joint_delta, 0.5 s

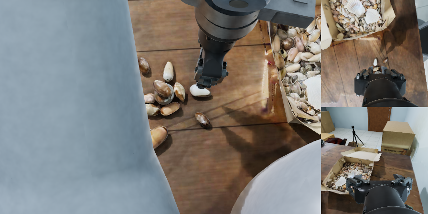R joints -117 70 70 135 24 -29 -31, 298 -340 166, 77 20 -60, 27 -96 2, 103. L joints 122 84 -63 -114 -85 31 11, 321 52 81, -1 0 -100, -98 21 1, 30. Camera 13 200 850, 32 -10 -94, -9 -99 7

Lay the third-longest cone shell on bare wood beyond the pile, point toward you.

L513504501507501500494499
